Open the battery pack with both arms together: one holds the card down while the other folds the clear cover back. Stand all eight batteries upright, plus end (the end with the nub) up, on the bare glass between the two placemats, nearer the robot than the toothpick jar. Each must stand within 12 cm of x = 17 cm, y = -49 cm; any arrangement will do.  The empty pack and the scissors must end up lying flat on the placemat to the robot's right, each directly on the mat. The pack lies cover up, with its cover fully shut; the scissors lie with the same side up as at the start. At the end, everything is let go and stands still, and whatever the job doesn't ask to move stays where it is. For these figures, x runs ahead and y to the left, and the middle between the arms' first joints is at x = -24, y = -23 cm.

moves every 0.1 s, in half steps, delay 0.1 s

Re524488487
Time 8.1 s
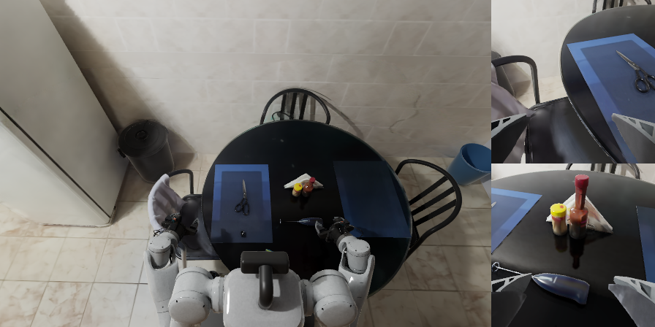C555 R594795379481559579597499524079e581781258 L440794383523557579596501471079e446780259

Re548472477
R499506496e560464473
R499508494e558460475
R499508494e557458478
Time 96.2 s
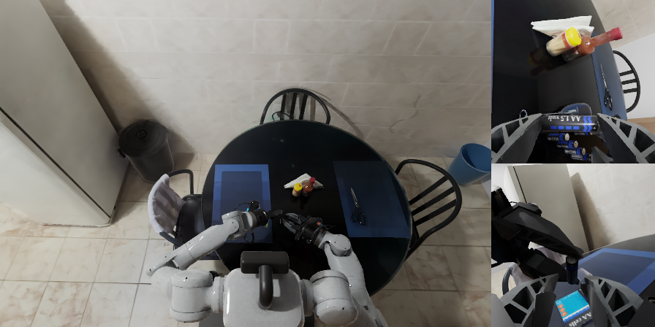C555 R547797384417501556554528579027e608773273 L542798388575550542560421486050e427772318

hold
hold
hold
R486500511
R474500520
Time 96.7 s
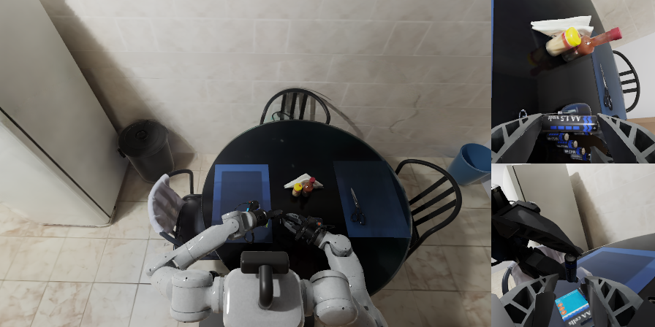C555 R547797384417502556554528579027e608773273 L542798388575550542560421486050e427772318

R464496524
R464496524
R471496518
R480496512
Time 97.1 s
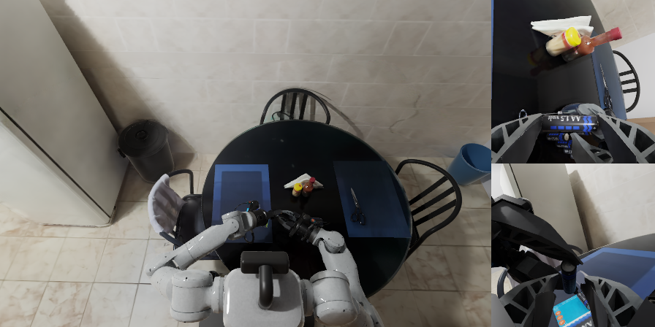C555 R541798388417502556555528579027e605776276 L542798388575550542560421486050e427772318

R491498506502498500481
R497498503502498500481
R498498502500500500491
hold
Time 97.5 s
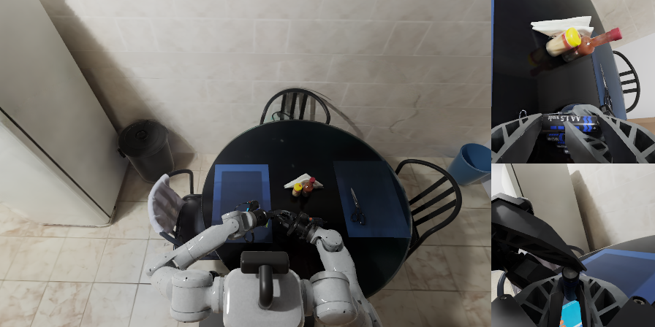C555 R539797389417502556554528580013e604777278 L542798389575550542560421486050e427772318

L502500500500500498514
L502500500500500498514
R500498500500500500505 L500502500500500500509
hold
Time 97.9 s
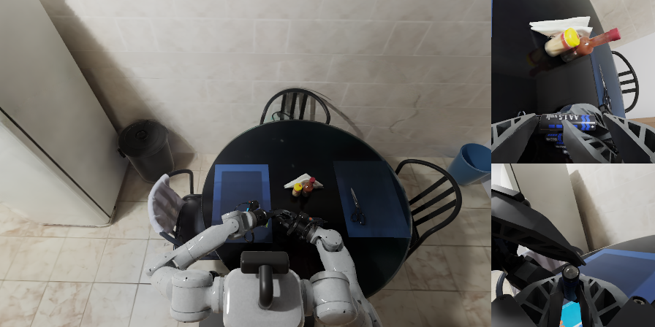C555 R539798389417502556554528579013e605777277 L542797389576550542560421486062e426772318

R518502490500500498500 L476502495500500508500
R537504482499500494500 L455500491503500516500
R557512480497500486500 L454514506508500527500
R563514480498500480500 L461532519510498535500
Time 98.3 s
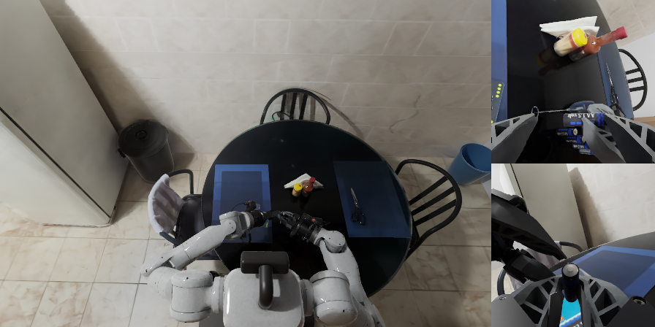C555 R542798388417504556555528579013e606775276 L538798387573554542564424486064e424770317

R565518480495500478500 L470534521510500535500
R565518478493500479500 L470538521508502535500
R565518478495500477500 L468540523508500537500
R565520478495500477500 L470540521508500537500e524506517
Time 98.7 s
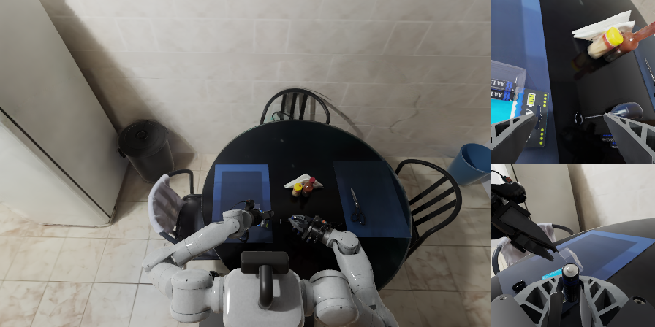C555 R557801384419519556559520578013e615767272 L528807392554570547584448482064e425769322

R565520478493500479500 L471538518508500535500e526508515
R565520478493500479500 L470538521508500535500
R565520478495500477500 L470540521508502535500
R565520478495498477500 L470540521508500535500
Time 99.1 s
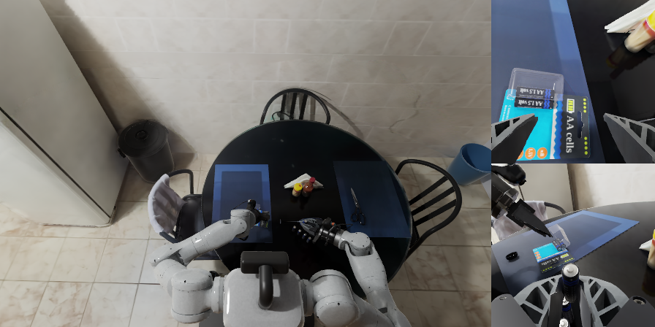C555 R571805380424534555562514577013e620759269 L521815396533579551594473480064e430770326

R563520478493498479500 L468542521508500537500
R565522480493500479500 L470540521508502537500
R540514485497502486500 L482524512505502522500
R527524490497500486500 L497506503
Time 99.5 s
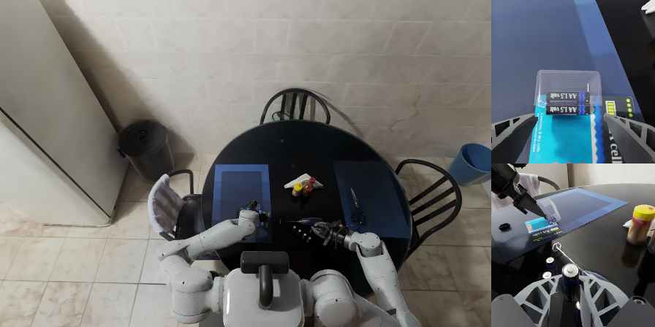C555 R583808377429546553563507577013e624753268 L515823400513582556598498479064e435770330

R522536489495500485500
R525534491495500487500
R512520491497500495500
R503520497499500496500
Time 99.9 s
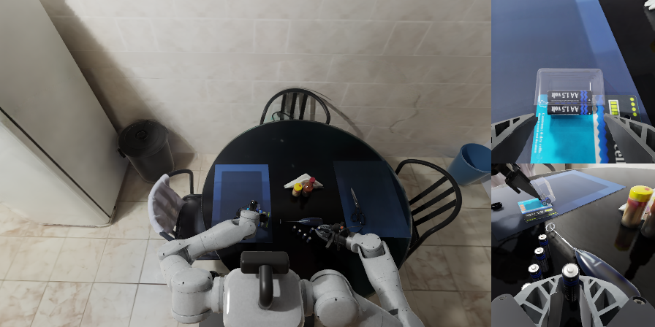C555 R588814375434554552563503577013e625751268 L515824401512582556598500479064e436770330

R500526498499500494500
R500522498
R500516500499500496500
R500514500
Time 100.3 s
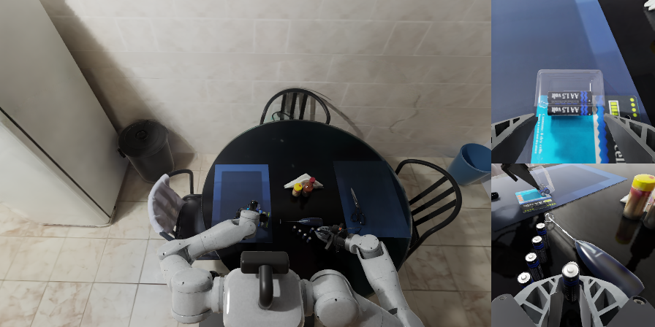C555 R588818375436556552563501577013e625752268 L515823401512582556598500479064e436770330

R500512498499500496500
R502512500
R500512498
R500512500500500498500
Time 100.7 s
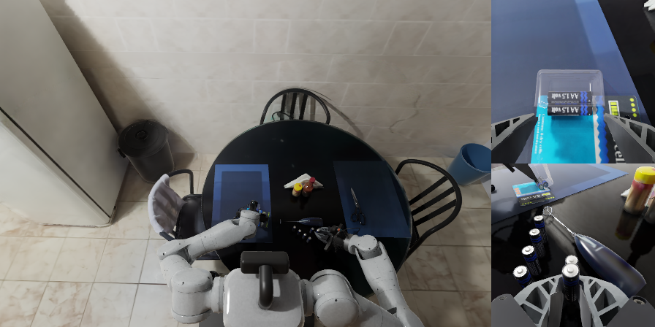C555 R588820375437558552564500577013e625752269 L515823401512582556598500479064e436770330

R500510500
hold
hold
hold
